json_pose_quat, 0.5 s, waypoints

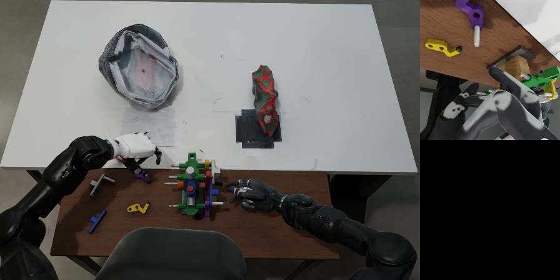R 439 -77 95, 34 86 39, 71 5 -71, 24, tips -74 90 151, -80 135 161, -83 101 130, -110 121 131, -96 103 84. L 484 145 108, -46 -49 -74, 69 -72 5, 32, tips 65 96 155, 70 149 160, 74 111 130, 101 133 132, 88 112 84. Camera 28 -40 1102, 49 2 -87, 5 -100 1
{"right": {"position": [0.439, -0.077, 0.095], "rotation": [0.719, -0.544, -0.088, -0.425], "gripper": 0.024, "thumb": [-0.074, 0.090, 0.151], "index": [-0.080, 0.135, 0.161], "middle": [-0.083, 0.101, 0.130], "ring": [-0.110, 0.121, 0.131], "little": [-0.096, 0.103, 0.084]}, "left": {"position": [0.484, 0.145, 0.108], "rotation": [0.155, 0.869, 0.340, -0.325], "gripper": 0.032, "thumb": [0.065, 0.096, 0.155], "index": [0.070, 0.149, 0.160], "middle": [0.074, 0.111, 0.130], "ring": [0.101, 0.133, 0.132], "little": [0.088, 0.112, 0.084]}}

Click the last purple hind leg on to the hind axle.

{"right": {"gripper": 0.030}, "left": {"position": [0.488, 0.176, 0.065], "rotation": [0.080, 0.920, 0.348, -0.160], "gripper": 0.031, "index": [0.069, 0.148, 0.160]}}
